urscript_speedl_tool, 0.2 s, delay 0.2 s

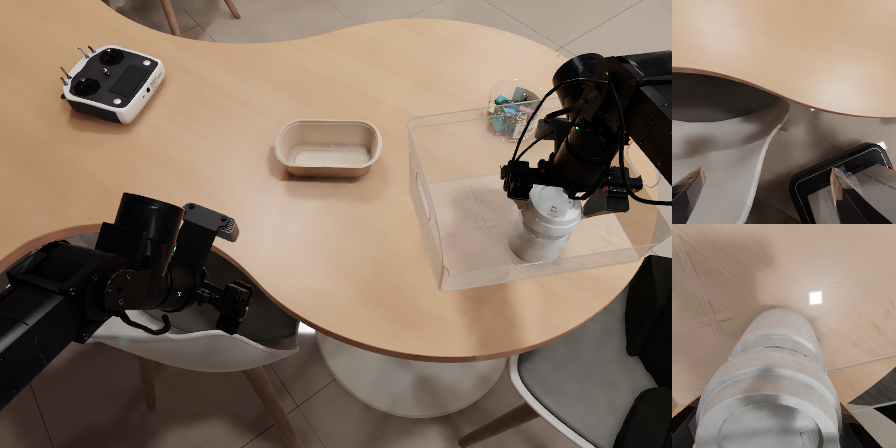R 281 590 419, 1 100 9, 98 0 -18, 81. L -194 598 305, 19 90 40, 90 0 -44, 87. Camera 699, -4 83 56, 100 5 0

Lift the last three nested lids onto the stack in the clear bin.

speedl(in_tool([-0.004, -0.002, 0.029, 0.00, 0.00, 0.00]), a=5) # right
rq_move(62) # right
speedl(in_tool([0.000, 0.000, 0.000, 0.00, 0.00, 0.00]), a=5) # left
rq_move(0) # left
